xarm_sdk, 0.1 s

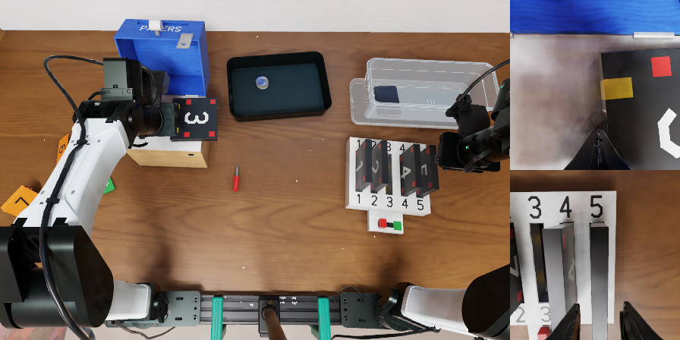R 303 -361 156, 20 -4 -98, -10 -99 1, 25. L 401 232 134, 46 -15 -88, -7 -99 13, 0. Camera 62 33 786, 32 0 -95, 1 -100 0
right.set_servo_cartesian([302.7, -361.1, 156.2, 179.1, -11.7, -5.7])
right.set_gripper_position(229)
left.set_servo_cartesian([401.2, 231.8, 134.5, 171.4, -27.7, 0.2])
left.set_gripper_position(0)

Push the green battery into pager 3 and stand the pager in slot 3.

right.set_servo_cartesian([302.5, -360.9, 156.1, 179.2, -11.7, -5.8])
right.set_gripper_position(224)
left.set_servo_cartesian([386.4, 246.9, 172.8, 170.9, -29.0, 0.0])
